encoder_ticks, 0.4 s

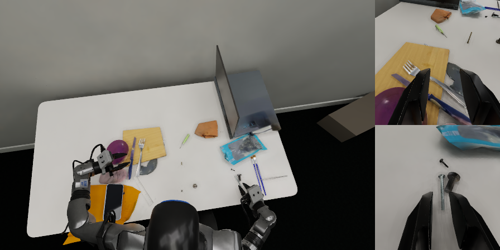R joints 10 -15 -37 -2 2 5 68, 197 -262 34, 75 42 -50, 49 -87 0, 18. L joints -24 79 -29 31 -63 -15 -70, 280 235 125, 42 -82 -39, -88 -47 4, 34. Camera 77 -13 1020, 38 0 -93, 3 -100 1
2165,1880,1621,2028,2065,2109,2817,18,1771,2946,1717,2397,1327,1881,1251,34

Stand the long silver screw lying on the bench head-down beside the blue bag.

2148,1880,1627,2113,2054,2039,2810,17,1762,2948,1725,2398,1322,1875,1253,35
